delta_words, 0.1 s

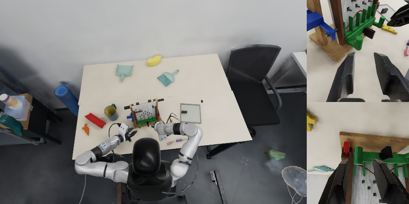R 6 1010 391, -16 85 51, -94 2 -33, 33. L -141 1000 349, 65 46 60, 75 -23 -62, 27. Camera 1110, -2 88 48, 100 2 0

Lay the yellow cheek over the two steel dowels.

R right 34 down 18 near 1 tipaway 1 ccw 7 tipleft 1 open 7 L left 9 up 4 near 6 tipaway 4 cw 4 tipright 4 open 1
